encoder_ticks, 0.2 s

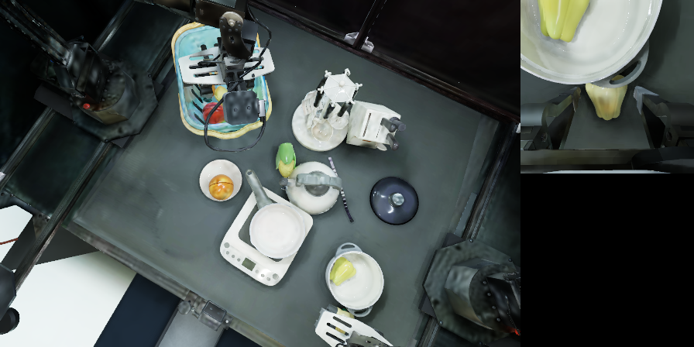R joints 41 3 40 0 45 -48, -190 -249 16, 0 0 -100, 0 -100 0, 63. L joints 20 -3 15 -6 87 67, 89 190 174, -15 13 -98, 67 -71 -20, 39. Camera -117 0 707, 18 9 -98, 47 -88 1
2514,2088,2503,2049,2562,1501,63,2278,2009,2219,1979,3043,2808,39

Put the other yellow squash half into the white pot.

2518,2101,2506,2048,2555,1500,63,2418,1980,2265,2010,3087,2977,40
